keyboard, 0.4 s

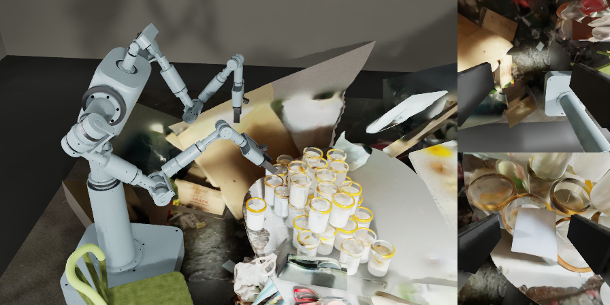R 186 1173 1618, 71 70 8, 17 -6 -98, 80. L 45 1164 2031, -1 100 -3, -12 -3 -99, 88. Camera 1325, 0 56 83, 100 0 0

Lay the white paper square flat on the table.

R> a1 s3 q1
